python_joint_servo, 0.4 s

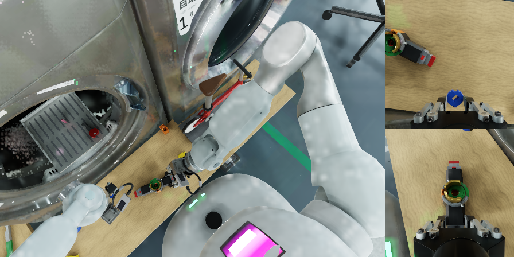R joints 29 59 -103 118 88 -18 18, 329 36 260, 16 47 -87, 95 -31 0, 36. L joints -52 -47 114 -113 18 -8 46, 423 223 311, 18 3 -98, -18 98 0, 32. Camera 203 13 1180, 23 -20 -95, -66 -75 0
right.servo_j([0.512, 1.023, -1.800, 2.051, 1.537, -0.318, 0.321])
right.gripper.move(0.036)
left.servo_j([-0.901, -0.818, 1.996, -1.976, 0.319, -0.131, 0.805])
left.gripper.move(0.032)

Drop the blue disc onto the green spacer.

right.gripper.move(0.020)
left.servo_j([-0.864, -0.918, 1.906, -2.060, 0.180, 0.070, 0.894])
left.gripper.move(0.017)
